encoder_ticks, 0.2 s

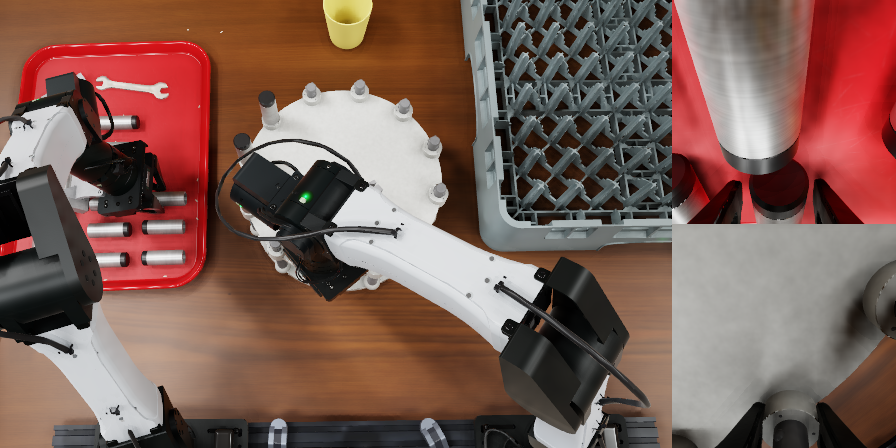R joints 54 112 93 -70 1 105, 219 47 117, 0 -1 -100, -79 -61 0, 26. L joints 16 120 79 -55 17 -75, 353 298 20, -2 -31 -95, 100 1 -3, 35. Camera 27 36 915, 30 -1 -95, -1 -100 0
2660,3325,3102,1248,2058,3243,26,2232,3415,2947,1424,2241,1198,35

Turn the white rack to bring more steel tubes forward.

2660,3325,3102,1248,2058,3243,14,2229,3344,2946,1420,2236,1197,37
